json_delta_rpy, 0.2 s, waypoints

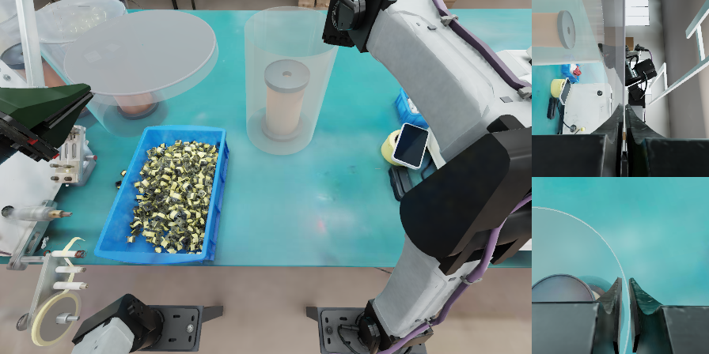R 571 -172 293, 90 -19 -40, -21 -98 -2, 7. L 274 218 378, 90 -44 0, 0 0 100, 2. Camera 55 -17 558, 49 1 -87, 1 -100 -1

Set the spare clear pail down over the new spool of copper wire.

{"right": {"position": {"x": 5.0, "y": -2.7, "z": -6.6}, "rotation": {"roll": -1.7, "pitch": -0.7, "yaw": -0.8}, "grip": 0.00}, "left": {"position": {"x": 0.2, "y": 0.5, "z": 0.1}, "rotation": {"roll": -0.1, "pitch": -0.1, "yaw": 0.5}, "grip": 0.00}}
